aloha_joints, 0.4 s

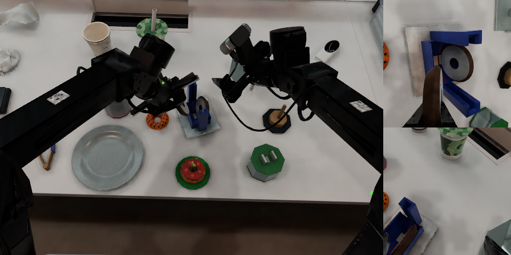R joints 16 104 79 -14 -27 -23, 468 -96 165, 53 61 -59, 77 -64 2, 82. L joints -33 113 97 -45 9 -54, 401 22 119, 28 -39 -87, 27 -84 47, 13. Camera 8 -6 737, 47 -1 -88, 1 -100 2
[-0.571, 1.979, 1.687, -0.777, 0.165, -0.940, 0.15, 0.279, 1.822, 1.380, -0.242, -0.471, -0.396, 0.93]

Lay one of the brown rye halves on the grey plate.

[-0.398, 1.665, 1.128, -0.277, 0.449, -0.797, 0.09, 0.359, 1.798, 1.291, -0.137, -0.653, -0.550, 0.94]
